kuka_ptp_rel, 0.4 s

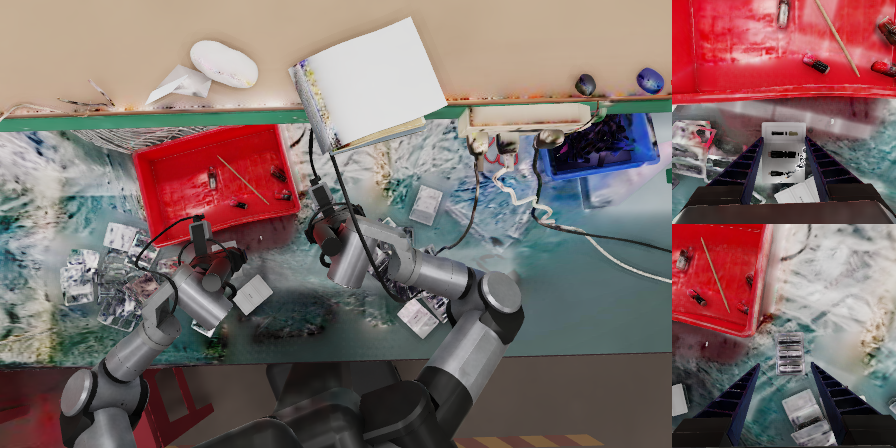R joints -26 -55 24 -125 -44 85 -43, 377 -234 74, 42 7 -91, 6 -100 -5, 75. L joints -53 28 -51 -102 36 93 30, 394 37 43, 34 -6 -94, -14 -99 1, 61. Camera 279 -217 1071, 7 -3 -100, -39 -92 0

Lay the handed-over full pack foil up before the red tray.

R: PTP_REL {A1 -0.90, A2 0.31, A3 1.49, A4 0.38, A5 1.91, A6 1.16, A7 0.17}
R: GRIP(75.8)
L: PTP_REL {A1 -0.08, A2 0.33, A3 -2.16, A4 1.51, A5 -0.20, A6 -2.58, A7 -0.78}
L: GRIP(19.5)
